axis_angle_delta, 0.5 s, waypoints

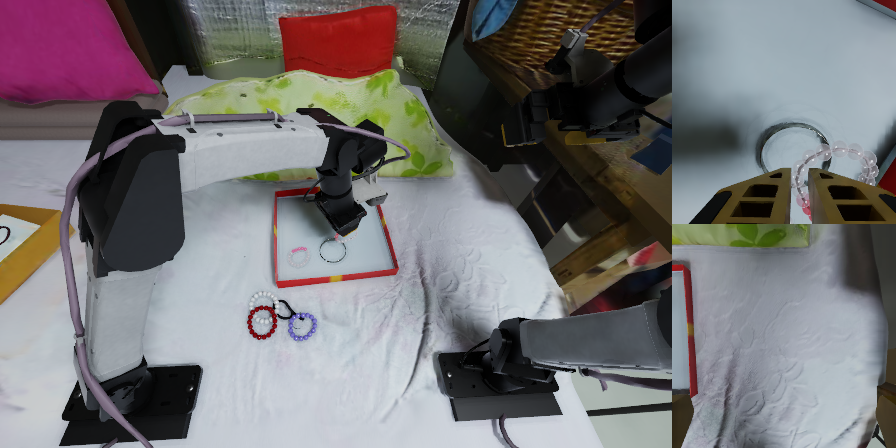R 278 -353 309, 47 0 -88, 1 -100 1, 94. L 281 -49 87, 8 -15 -99, -87 -50 0, 7. Camera -75 -1 556, 61 -6 -79, -5 -100 3

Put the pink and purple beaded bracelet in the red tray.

right position: 0.0 0.0 0.0; rotation: 0.25 -0.96 -0.11 0.1; gripper: 9.4
left position: -0.5 -4.7 -6.3; rotation: 0.39 0.44 0.81 3.4; gripper: 0.0
